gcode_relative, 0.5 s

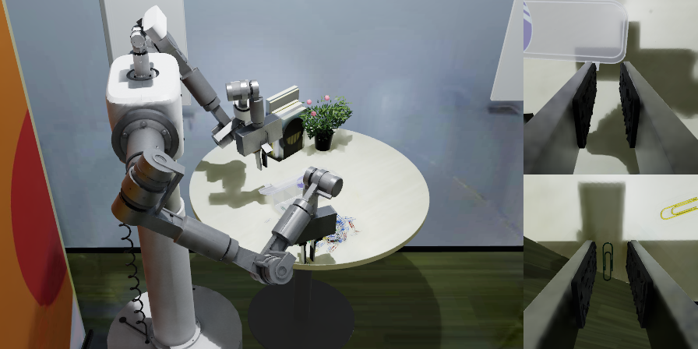R 456 -182 14, 1 0 -100, 97 24 1, 21. L 360 178 141, 9 8 -99, -87 -48 -11, 16. Camera 114 -1554 1297, 12 82 -56, 99 -14 0

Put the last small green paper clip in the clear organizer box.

T1 G91 G1 X-1.2 Y-0.6 Z-0.7 A0.1 B0.0 C-0.2 S2.8
T2 G91 G1 X0.0 Y0.0 Z0.0 A0.0 B0.0 C0.0 S14.9
